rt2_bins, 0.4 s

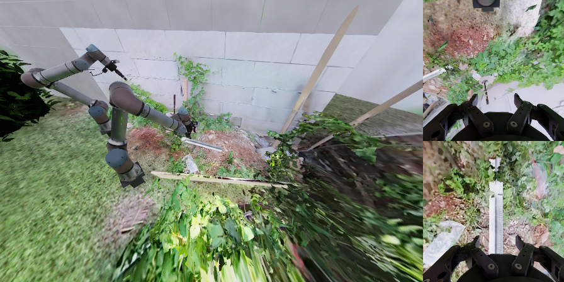R 617 -347 130, 16 -8 -98, 92 37 12, 87. L 379 428 540, 47 -2 -88, 2 100 -1, 88. Camera 137 -1172 998, 47 52 -71, 74 -67 0

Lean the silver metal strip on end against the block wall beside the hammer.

0 132 126 97 128 128 128 0 128 128 128 128 128 128 0
